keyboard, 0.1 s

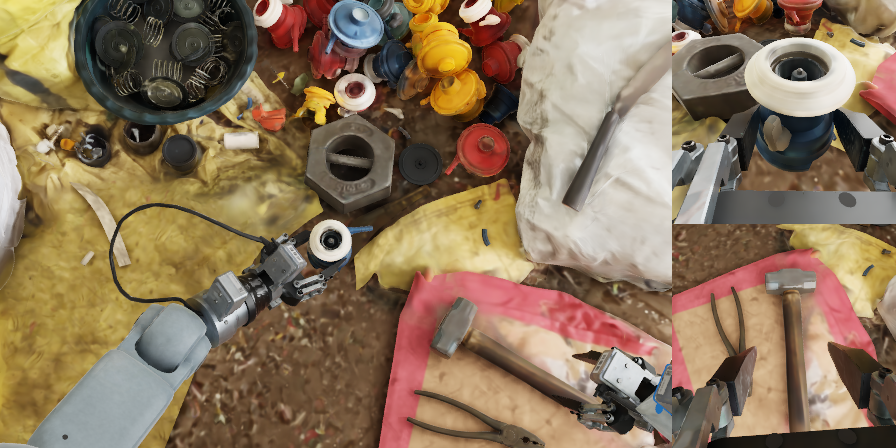R 307 1037 75, -45 85 27, 51 0 86, 59. L -9 1135 276, 69 48 54, 62 0 -79, 55. Camera 1222, 0 96 27, 100 0 0

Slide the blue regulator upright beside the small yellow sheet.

L> a3 f6 s11 x41
